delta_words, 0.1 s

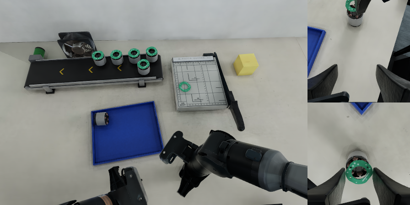R 108 559 78, -2 100 1, 59 0 81, 43. L -30 548 10, 53 82 22, 40 -1 -92, 62. Camera 589, 0 89 46, 100 0 0

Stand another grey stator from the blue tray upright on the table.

R left 3 down 7 tipaway 0 close 7 L right 0 tipaway 0 open 1
